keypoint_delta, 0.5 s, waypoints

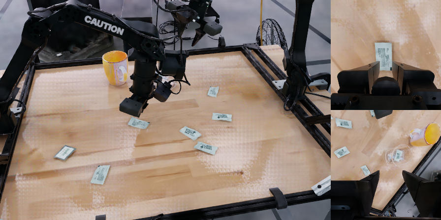R 69 425 919, -27 96 5, -74 -24 62, 51. L -77 568 721, -14 99 6, 36 -1 93, 18. Camera 616, 0 61 79, 100 0 0

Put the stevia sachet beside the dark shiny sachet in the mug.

R499499500504502497498500504 L517518491493500497495500507
